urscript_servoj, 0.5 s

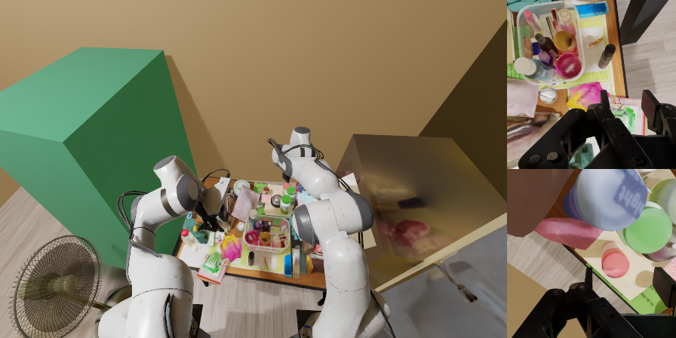R joints 30 31 -26 -93 14 121 -40, 673 -200 180, 0 -2 -100, -64 77 -2, 63. L joints 28 -53 -31 -147 -48 88 -66, 286 118 352, -9 -43 -90, -98 20 0, 39. Camera -102 -3 1123, 66 2 -75, 5 -100 2
servoj([0.5303, 0.5471, -0.4531, -1.6188, 0.2378, 2.1166, -0.6970]) # right
rq_move(71) # right
servoj([0.4900, -0.9232, -0.5446, -2.5709, -0.8431, 1.5354, -1.1592]) # left
rq_move(140) # left

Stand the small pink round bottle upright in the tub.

servoj([0.4999, 0.6424, -0.4117, -1.5619, 0.2818, 2.1521, -0.7153]) # right
rq_move(73) # right
